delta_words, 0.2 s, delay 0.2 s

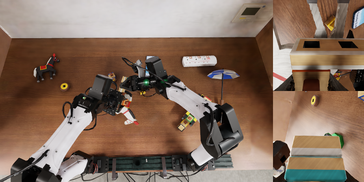R -48 692 321, -87 48 8, 48 82 30, 31. L -51 709 249, 50 82 29, 30 -48 83, 31. Camera 860, 1 92 39, 100 -1 0

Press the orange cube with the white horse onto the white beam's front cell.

R down 1 away 2 tipaway 0 close 31 L right 3 up 1 near 3 tipnear 1 tipright 1 open 26
